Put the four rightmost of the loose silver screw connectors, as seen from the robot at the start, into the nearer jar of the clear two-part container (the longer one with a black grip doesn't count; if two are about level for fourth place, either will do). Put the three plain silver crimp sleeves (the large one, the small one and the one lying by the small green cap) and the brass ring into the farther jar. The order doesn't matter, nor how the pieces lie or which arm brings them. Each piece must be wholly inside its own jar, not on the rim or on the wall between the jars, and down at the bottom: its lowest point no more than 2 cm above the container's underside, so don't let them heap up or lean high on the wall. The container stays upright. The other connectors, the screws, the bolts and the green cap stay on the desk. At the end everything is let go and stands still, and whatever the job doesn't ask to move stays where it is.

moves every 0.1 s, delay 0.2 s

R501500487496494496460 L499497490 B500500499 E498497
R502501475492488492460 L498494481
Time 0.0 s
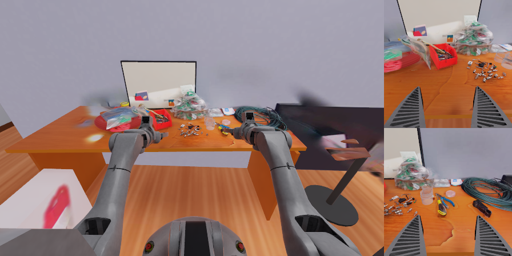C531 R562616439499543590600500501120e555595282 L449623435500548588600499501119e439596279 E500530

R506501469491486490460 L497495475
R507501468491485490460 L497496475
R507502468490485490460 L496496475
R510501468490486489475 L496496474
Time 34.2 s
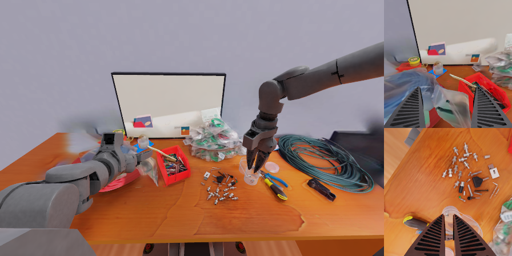C530 R562622367500600499445501584019e611506306 L442603376501548588600499500119e433600234 E500530

R481510482501511500500e495497504
R483513482500512500500
R484515482500511500500
R490510489500506500500
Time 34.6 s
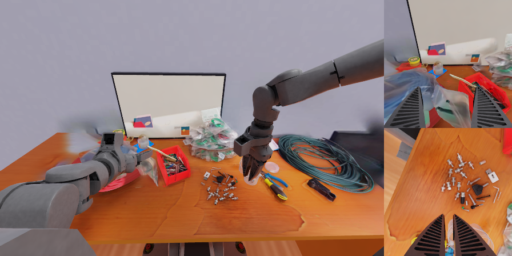C530 R555626360500600500461500592019e610505306 L442603376501548588600499500119e433600234 E500530

R492508490499505500500
R490508490500506501500
R491509490500506501500
R492507491499505501500
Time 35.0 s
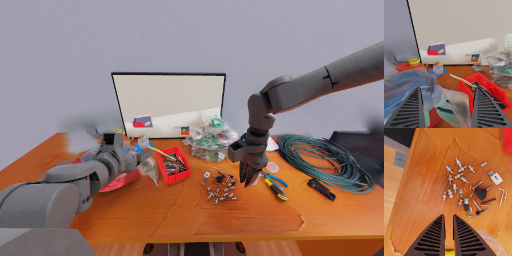C530 R551630356501600501469500595019e608507308 L442603376501548588600499500119e433600234 E500530

R494506493499504500500
R494505494
R494505494500502500500
R494504495500503501500
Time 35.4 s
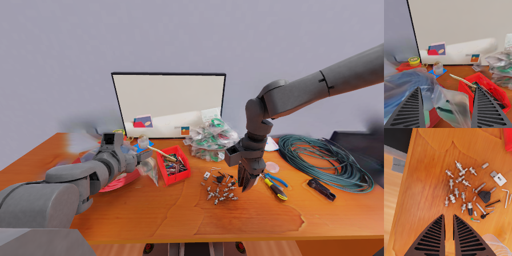C530 R550632353501600500474500597019e608509309 L442603376501548588600499500119e433600234 E500530

R494504494500503501500
R495503496
R497502497
R498500499
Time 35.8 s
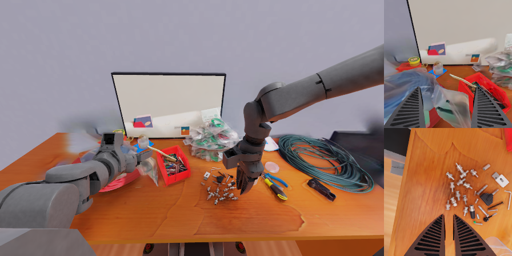C530 R548634351500600501477500597019e607510310 L442603376501548588600499500119e433600234 E500530

R498500499
R498500499
R498500499
hold
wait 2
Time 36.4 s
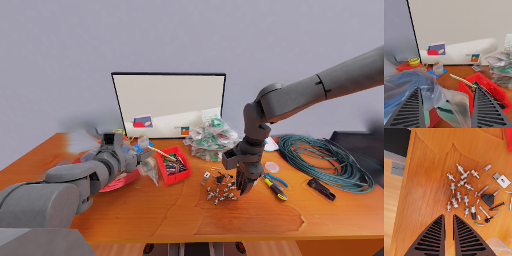C530 R548634351500600500477500597019e607510310 L442603376501548588600499500119e433600234 E500530

R500506500500501500500
R500513500
R501517499
R501517499
R501511500
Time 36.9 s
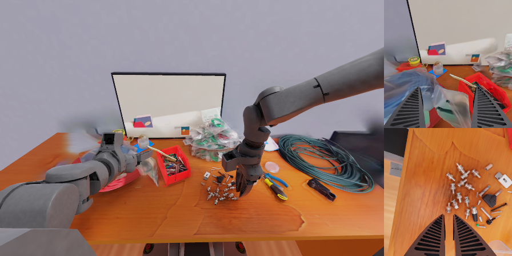C530 R547638351500600500479500598019e607512311 L442603376501548588600499500119e433600234 E500530

R501509500
R500509501
R501508500
R501506501
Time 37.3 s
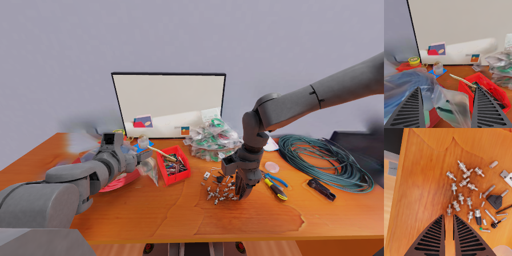C530 R547642351500600500479500598019e606515311 L442603376501548588600499500119e433600234 E500530

R501504501
R501503501
R498502501
R496501500
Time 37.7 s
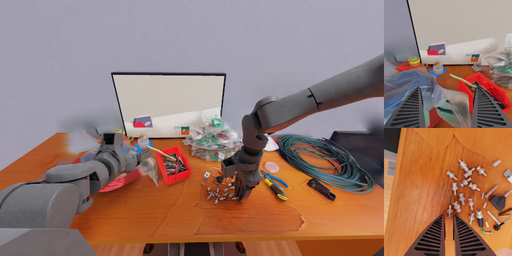C530 R547643350500600500479500598019e606516312 L442603376501548588600499500119e433600234 E500530

R495500500
R496500499
R496500499
R496500499
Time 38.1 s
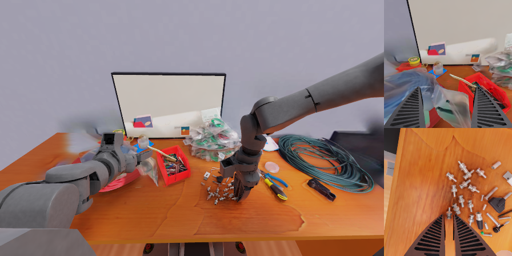C530 R546643351500600500479500598019e605516312 L442603376501548588600499500119e433600234 E500530

R497500499
hold
hold
hold
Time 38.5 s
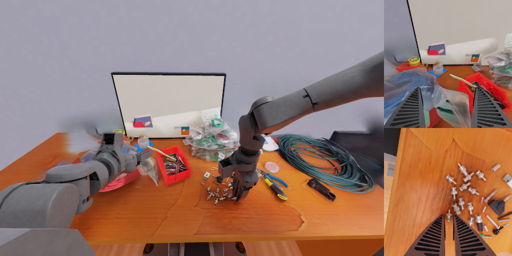C530 R545643350500600500479500598019e605516313 L442603376501548588600499500119e433600234 E500530

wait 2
R500500500500500500495
R500500500500500500495
R500500500500500500494
R500500500500500500495
R500500500500500500495
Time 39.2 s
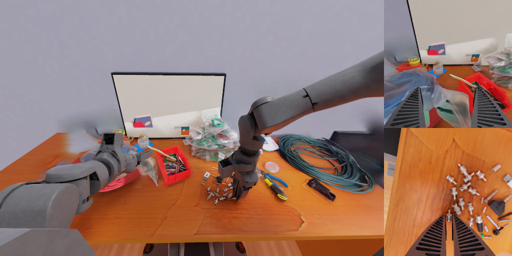C530 R545643350500600500478500598013e604516313 L442603376501548588600499500119e433600234 E500530

R500500500500500500495
R500500500500500500495
R500500500500500500495
R501490502500500500507
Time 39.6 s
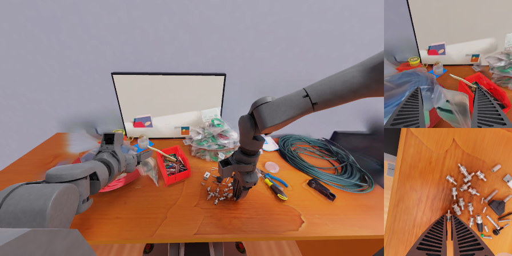C530 R545643350500600500478500598011e605516313 L442603376501548588600499500119e433600234 E500530

R503479503
R511468513
R519464521
R525464530
